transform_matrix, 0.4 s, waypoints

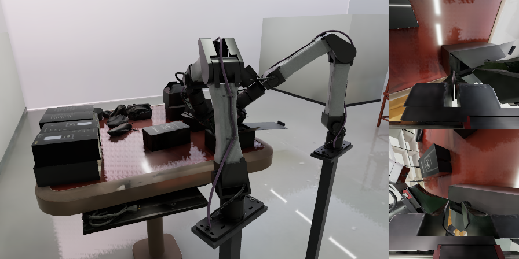R 325 -7 110, 66 37 -65, -25 -71 -66, 32. L 328 54 87, 16 -50 -85, -26 -85 45, 0. Camera -371 769 469, 70 -62 -36, -67 -74 -1
right matrix: 0.708 -0.247 0.662 0.325 -0.596 -0.712 0.372 -0.007 0.380 -0.657 -0.651 0.110; gripper: 0.032
left matrix: 0.952 -0.259 0.162 0.328 -0.147 -0.853 -0.501 0.054 0.268 0.454 -0.850 0.087; gripper: 0.000

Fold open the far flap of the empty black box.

right matrix: 0.696 -0.232 0.680 0.331 -0.603 -0.703 0.377 -0.002 0.391 -0.672 -0.629 0.113
left matrix: 0.964 -0.246 0.101 0.314 -0.165 -0.852 -0.497 0.053 0.208 0.463 -0.862 0.074
